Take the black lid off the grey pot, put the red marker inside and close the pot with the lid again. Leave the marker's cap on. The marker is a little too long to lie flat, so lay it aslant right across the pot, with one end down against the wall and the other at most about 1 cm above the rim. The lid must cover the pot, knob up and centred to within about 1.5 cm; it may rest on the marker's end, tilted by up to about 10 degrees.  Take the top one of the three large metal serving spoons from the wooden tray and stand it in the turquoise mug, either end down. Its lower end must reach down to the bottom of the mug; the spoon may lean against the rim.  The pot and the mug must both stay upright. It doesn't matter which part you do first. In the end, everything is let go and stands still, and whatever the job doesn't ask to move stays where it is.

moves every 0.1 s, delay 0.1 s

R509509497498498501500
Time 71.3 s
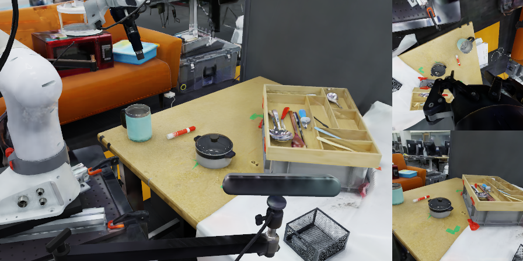C531 R454598520516595528470477593089e368508415

R518518493497497501500
R529527490495495501500
R538532488495494501500
R540534488494494502500
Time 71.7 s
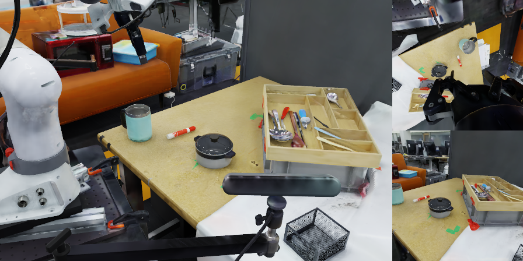C531 R459604517514596526468480592089e372505418

R541534488494493502500
R541533490494493502500
R541530492494493502500
R542530493494493502469
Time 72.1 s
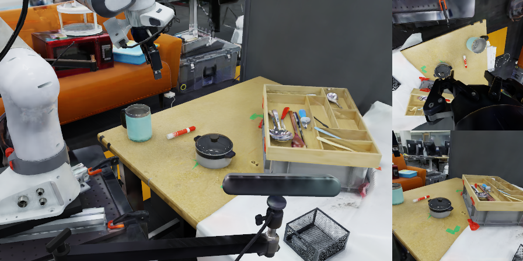C531 R468614512510597521464484592089e383501427

R543531493494492502469
R542531494494493501472
R543532493494493502483
R543533493494493502492
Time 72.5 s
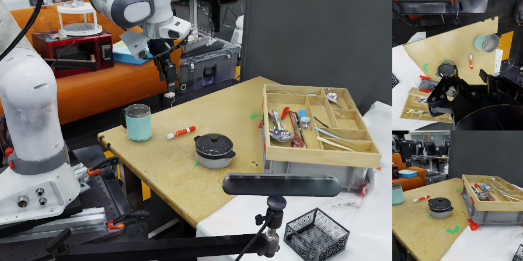C531 R478624509507599515459489590057e396498435

R542532493495492502500
R543532493495492502500
R544533492495492502500
R543532492494493501500
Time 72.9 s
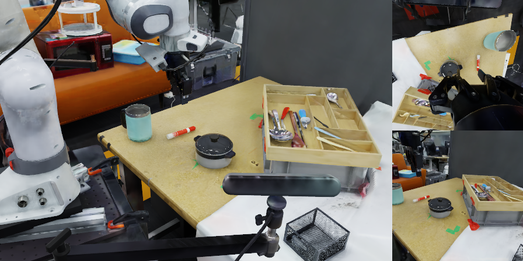C531 R488633505504599510453493588058e409498443

R543533492494493501500
R540531493495493501500
R537528494496494501500
R533523495497494501500
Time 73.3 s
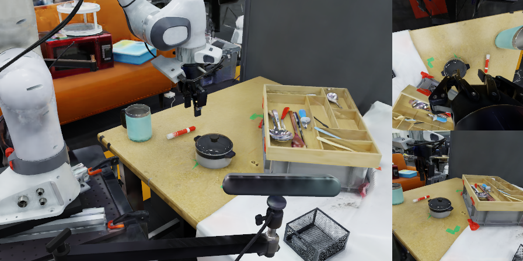C531 R497642502502600505449497586058e421501448

R526516497498495500500
R523512498498496500500
R520510498498496500500
R518509497498496500500
